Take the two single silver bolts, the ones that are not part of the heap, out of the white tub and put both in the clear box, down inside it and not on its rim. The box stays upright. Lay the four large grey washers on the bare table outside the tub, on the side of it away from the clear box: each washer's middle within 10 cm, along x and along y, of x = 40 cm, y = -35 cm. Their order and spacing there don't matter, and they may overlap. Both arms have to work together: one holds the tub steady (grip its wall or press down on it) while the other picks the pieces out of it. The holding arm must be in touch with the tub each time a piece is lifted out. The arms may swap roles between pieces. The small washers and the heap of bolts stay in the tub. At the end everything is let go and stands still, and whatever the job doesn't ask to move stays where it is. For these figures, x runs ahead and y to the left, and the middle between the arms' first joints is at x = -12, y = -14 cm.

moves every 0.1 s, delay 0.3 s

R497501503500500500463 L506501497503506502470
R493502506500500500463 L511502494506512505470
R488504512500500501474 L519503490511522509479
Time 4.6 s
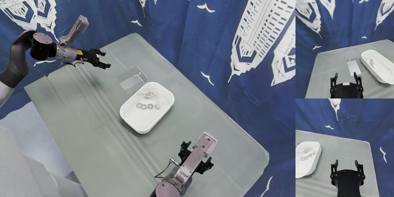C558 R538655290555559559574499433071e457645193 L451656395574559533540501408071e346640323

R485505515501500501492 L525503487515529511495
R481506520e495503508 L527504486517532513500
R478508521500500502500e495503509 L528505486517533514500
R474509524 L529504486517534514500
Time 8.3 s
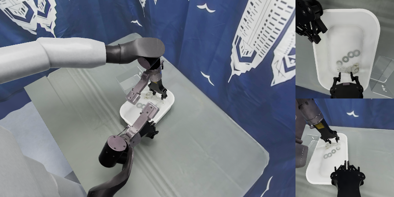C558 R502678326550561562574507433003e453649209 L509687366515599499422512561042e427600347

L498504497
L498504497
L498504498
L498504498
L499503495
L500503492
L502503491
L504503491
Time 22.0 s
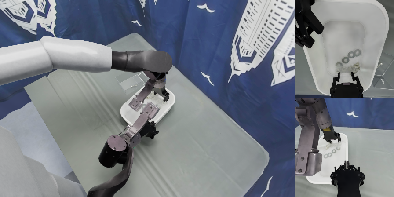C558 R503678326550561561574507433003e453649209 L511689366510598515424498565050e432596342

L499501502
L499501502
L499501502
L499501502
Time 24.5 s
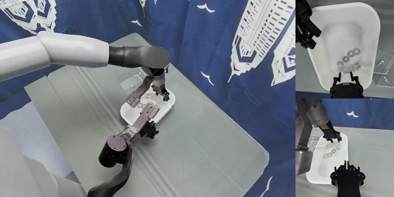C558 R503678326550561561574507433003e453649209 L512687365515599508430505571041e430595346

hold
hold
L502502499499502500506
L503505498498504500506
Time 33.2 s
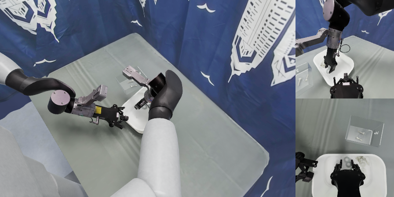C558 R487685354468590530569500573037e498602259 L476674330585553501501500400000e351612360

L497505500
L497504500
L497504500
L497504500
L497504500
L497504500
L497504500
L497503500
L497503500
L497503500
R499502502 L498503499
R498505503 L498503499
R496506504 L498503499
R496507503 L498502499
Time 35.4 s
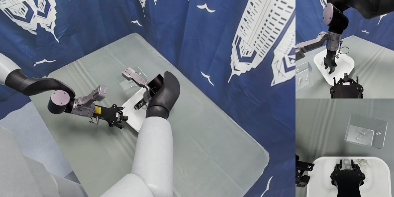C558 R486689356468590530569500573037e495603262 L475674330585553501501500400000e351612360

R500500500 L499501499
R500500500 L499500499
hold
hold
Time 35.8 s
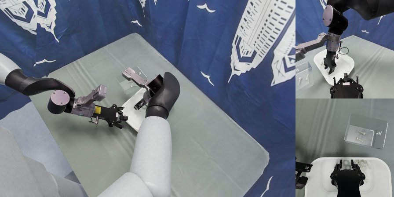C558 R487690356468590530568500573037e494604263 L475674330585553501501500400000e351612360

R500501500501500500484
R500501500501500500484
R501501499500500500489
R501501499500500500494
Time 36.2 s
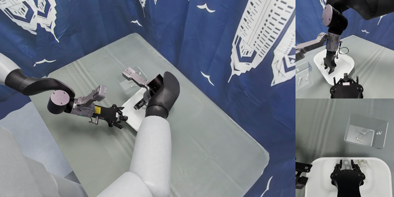C558 R486690357469590530568500573033e494604263 L475674330585553501501500400000e351612360

R501501500500500500494
R500501500500500500494
R500501500500500500504 L500500500
hold
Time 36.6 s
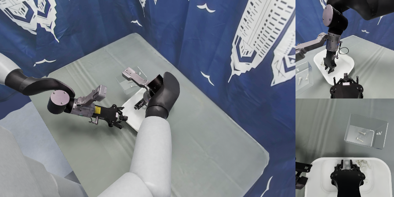C558 R487690357468590530568500573028e494604262 L475674330585553501501500400000e351612360

R502486497
R505472494 L500499500
R516455486500501500500
R523447477
R534461463501502500500
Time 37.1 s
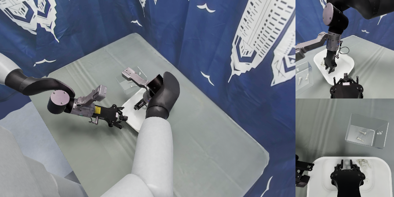C558 R487686355469590529568500573028e498601259 L475674330585553501501500400000e351612360

R539478454
R542492446500502500500
R541495446
R541497445500502499500 L500500500
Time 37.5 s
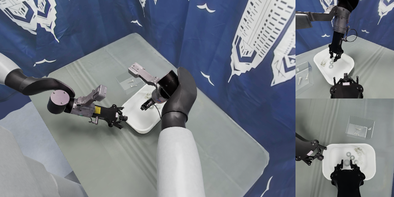C558 R499672341469590530570500571028e510595244 L475674330585553501501500400000e351612360

R541498445
R539506447 L500501500
R538515449500502500500
R525532464
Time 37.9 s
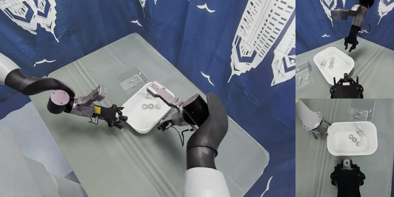C558 R515671319470591530571500570028e517593224 L475674330585553501501500400000e351612360

R514543479499502500500
R502540492 L500502500
R498531498
R498517501500500501514
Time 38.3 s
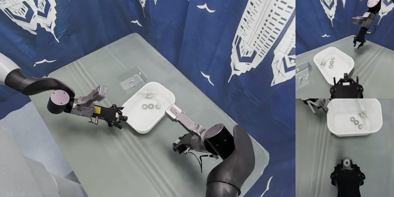C558 R526682304472591531573499568028e517594214 L475674330585553501501500400000e351612360

R498508501500500501511
R499501502500500500507 L500501500
R499500502
R499500502
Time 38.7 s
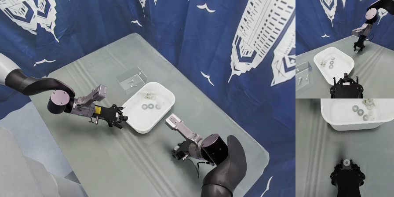C558 R526690303472591531574500568034e516598215 L475674330585553501501500400000e351612360

R499500502 L500500500
R499500501
R499500501
hold
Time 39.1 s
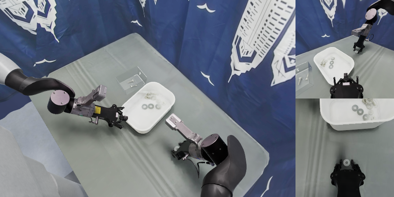C558 R526691303472591531574500568038e516598215 L475674330585553501501500400000e351612360

R499483501
R499467500
R494451515 L500499500
R486444529
R472460548
R464481559502498500500
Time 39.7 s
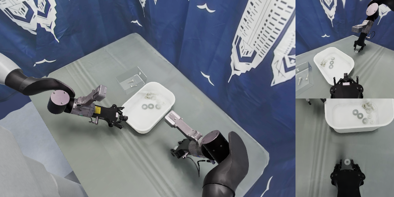C558 R525684304471591529574501568038e517596215 L475674330585553501501500400000e351612360

R457495563 L500500500
R458496563
R459500562
R459505561 L500501500
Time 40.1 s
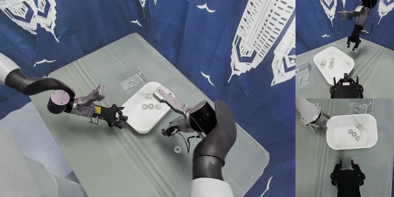C558 R512672325471591530573501568038e515593229 L475674330585553501501500400000e351612360

R466521547
R472534535
R485537518500499500500
R490532509
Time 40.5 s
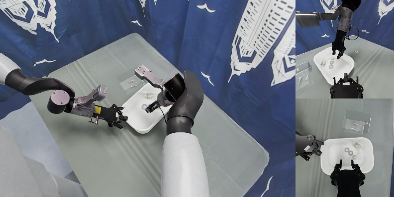C558 R498674346471591530573500569038e508596247 L475674330585553501501500400000e351612360

R498517502
R498506500
hold
hold
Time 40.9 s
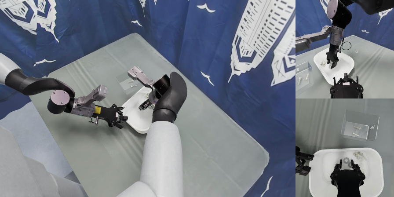C558 R492686353471591531572500570038e499602258 L475674330585553501501500400000e351612360

R500502501
R499505502
R499506501
R500507500
R501506500
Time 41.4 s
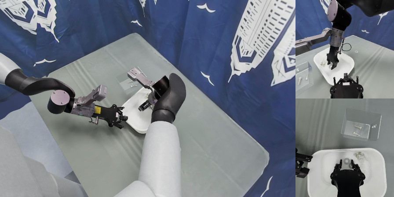C558 R492688353471591530572500569038e498603258 L475674330585553501501500400000e351612360

R500505500
R500504499499500500483
R500505498499500500483
R499504497499500501489
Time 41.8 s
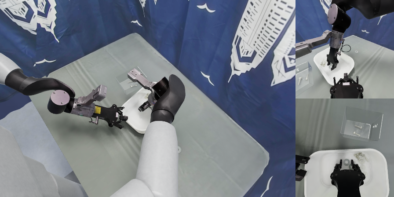C558 R492689354471591531572499570038e497604259 L475674330585553501501500400000e351612360

R499503498499500500494
R499503498499500500494
R499503498499500500494
R499503498500500500504
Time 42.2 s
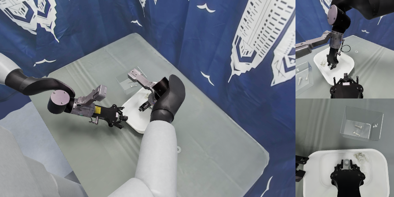C558 R492690354471591531572500570027e497604260 L475674330585553501501500400000e351612360

R499503498
R500503497
R500503497
R500503497
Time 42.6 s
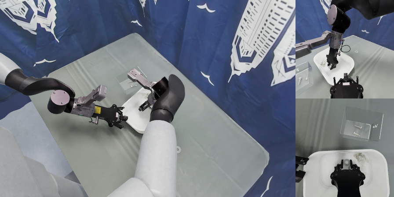C558 R492690354471591531572499570027e497604260 L475674330585553501501500400000e351612360

R504487495 L499500500
R507471492
R522453484500502500500
R531445475
R546461462501503499500
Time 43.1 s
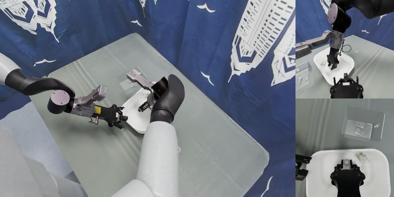C558 R492688352471591530572500570027e499603257 L475674330585553501501500400000e351612360

R552480454501503499500
R556495448499504500500
R556497448499503500500
R555503449500503499500
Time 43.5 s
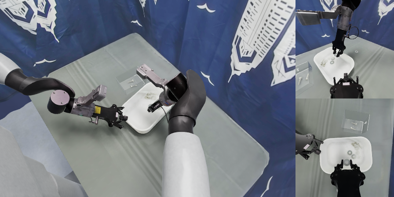C558 R505672341472591530573500568027e510595244 L475674330585553501501500400000e351612360

R555509449500504499500
R539528461499503500500
R525545475499503500500 L500501500
R508545488
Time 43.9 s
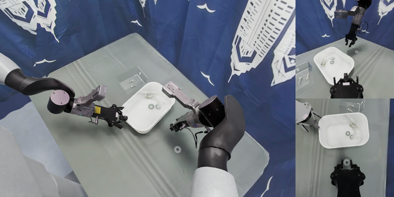C558 R526672321473591531576500566027e516593228 L475674330585553501501500400000e351612360

R501536495
R499519500500500500514
R500509500500501500511
R501502500500501500508 L500500500
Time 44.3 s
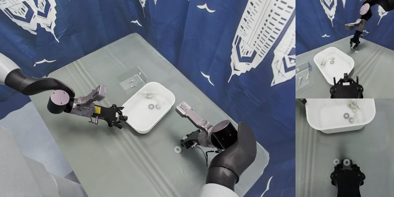C558 R535687312474591532577500563027e515598225 L475674330585553501501500400000e351612360

hold
hold
hold
R500484501
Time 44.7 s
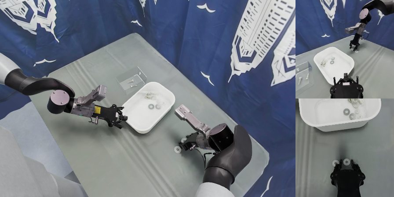C558 R535691311475591531578500563037e515600226 L475674330585553501501500400000e351612360

R500469501
R495451511
R488443520501499500500
R472458538 L500500500
R463478550
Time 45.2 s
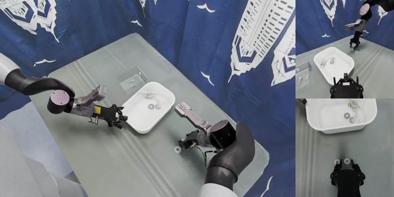C558 R533681312474592530578501562037e516597226 L475674330585553501501500400000e351612360

R453493556502498501500 L500499500
R455496556
R456505553
R455512552501499501500 L501500500
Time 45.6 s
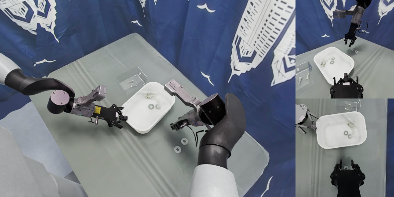C558 R522671327474591531578501563037e515593232 L475674330585553501501500400000e351612360

R465527539
R475537527
R487538513
R491531506 L501499500
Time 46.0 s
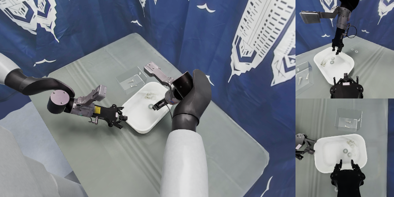C558 R506674348473591533577500564037e507596249 L475674330585553501501500400000e351612360

R497517501
R499506500
hold
hold
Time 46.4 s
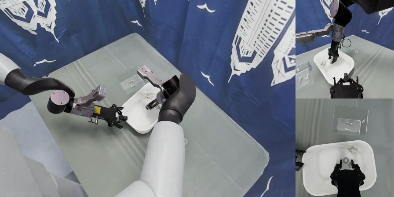C558 R500687353473591532577500564037e499602258 L475674330585553501501500400000e351612360

hold
L501498500
R499503500501499500500
R498507500
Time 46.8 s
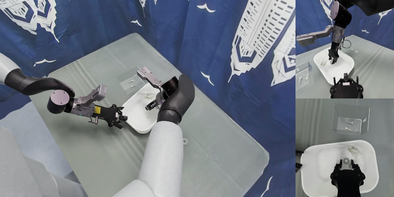C558 R500687353473591533577500564037e498603259 L475674330585553501501500400000e351612360

R498509499 L500499500
R499508499
R500506500 L501500500
R500506500
R499504500499500500483 L500501500
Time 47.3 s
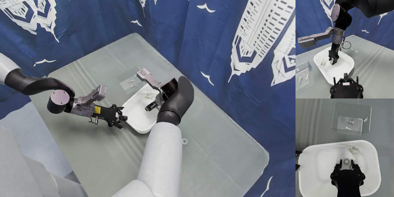C558 R500689353472590533576500565037e497604259 L475674330585553501501500400000e351612360

R499504500499500500483
R499503499500500500488
R499503498500500500494 L500502500
R500503497499500500494 L500502500
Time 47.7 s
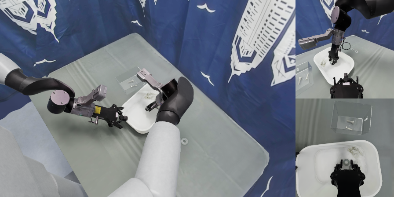C558 R500690354472590533576500564030e496604260 L475674330585553501501500400000e351612360

R500503497499500501494 L500502500
R500503498499500500504 L499502500
R501503498 L499502500
R501503498 L499502500
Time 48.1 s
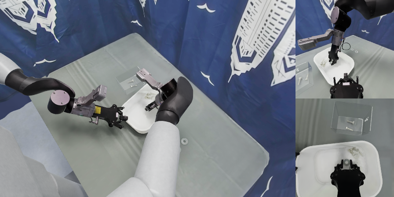C558 R500690354472590533576500565027e496604260 L475674330585553501501500400000e351612360

R500503498 L499502500
R500503498 L499502500
R503487495500501500500
R506471493500503500500
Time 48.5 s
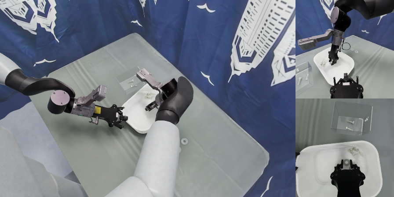C558 R500690354472590533576500565027e497604260 L475674330585553501501500400000e351612360

R520452487500506500500 L499501500
R529443481501508499500
R546458470501510499500
R555477462501510499500 L499500500
R560493456499512499500
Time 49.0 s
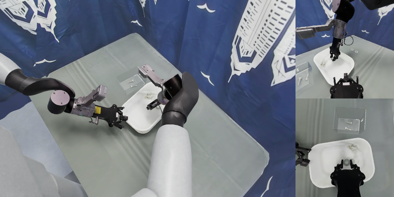C558 R503679349474591532580501560027e504600252 L475674330585553501501500400000e351612360

R559496456500512500500
R556504458500512500500
R556512458499513500500
R538531471499511500500
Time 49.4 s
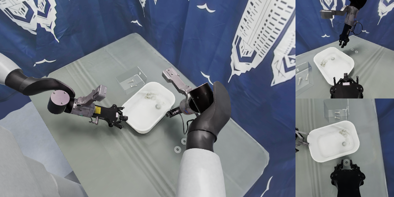C558 R527670332481591536589500546027e514596235 L475674330585553501501500400000e351612360

R523545483500509500500e493525497
R504544493500505501500e490526504
R498535498500503501500
R498518502500501500514
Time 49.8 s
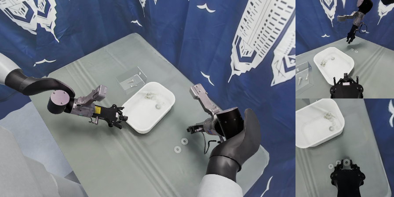C558 R544678320487592537594499533027e515597228 L475674330585553501501500400000e351612360

R499508501500501500511 L500499500
R500501502501500500508
hold
hold
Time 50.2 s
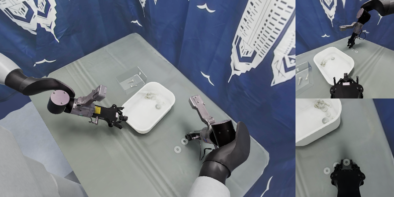C558 R544690319488592537595500530037e512604229 L475674330585553501501500400000e351612360

hold
hold
R500483501500503500500
R500466501500506500500 L500500500
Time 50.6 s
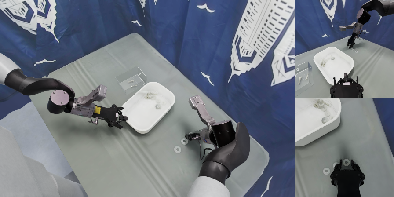C558 R544691319488592538595500530037e513604228 L475674330585553501501500400000e351612360

R497444508500512500500
R491434513499516499500 L501501500
R472450532500520499500
R457472545500525500500
R440493553499525502500
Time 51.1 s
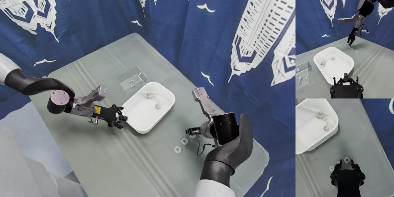C558 R541673321494593536599501513037e514601227 L475674330585553501501500400000e351612360

R441498553496528500500e479507555
R435507557494533500500e464517568
R424517562492539501500e449521582
R430540550491539502500e445524576 L500501500
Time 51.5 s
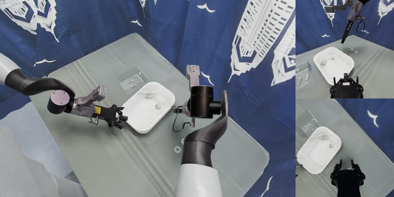C558 R531666335503592539599502488037e512602233 L475674330585553501501500400000e351612360

R437561534490537504500e443525567 L500501501
R452566514490529504500e452521548 L500501501
R471556500492515503500e469515526 L500500500
R497525496497505500500
